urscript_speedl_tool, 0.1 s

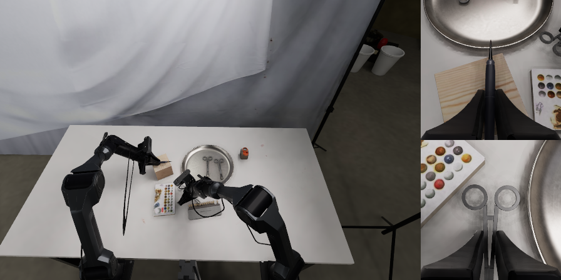R -100 924 442, -35 88 33, 68 0 73, 11. L -249 851 557, 66 75 11, 12 4 -99, 9. Camera 956, 0 78 63, 100 0 0

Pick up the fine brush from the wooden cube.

speedl(in_tool([0.000, 0.000, 0.000, 0.00, 0.00, 0.00]), a=5) # right
rq_move(255) # right
speedl(in_tool([-0.003, -0.001, 0.003, -0.03, -0.02, -0.01]), a=5) # left
rq_move(255) # left
